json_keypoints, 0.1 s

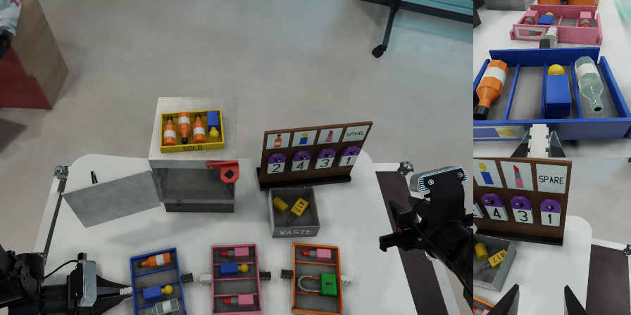R 272 -301 202, 84 18 -51, 21 -98 0, 31. L 202 189 15, 18 -93 -31, -98 -19 0, 12. Camera -28 -5 780, 57 -3 -82, -4 -100 1
{"right": {"points": [170.4, -323.1, 262.9, 266.3, -276.3, 202.2, 277.1, -326.6, 202.3]}, "left": {"points": [180.4, 300.7, 52.9, 186.3, 185.7, 15.4, 217.7, 191.7, 15.4]}}

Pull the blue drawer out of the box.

{"right": {"points": [170.4, -323.0, 262.8, 266.5, -277.0, 202.1, 276.9, -326.1, 202.2]}, "left": {"points": [182.1, 301.6, 52.6, 179.5, 185.0, 14.8, 228.2, 194.5, 14.9]}}
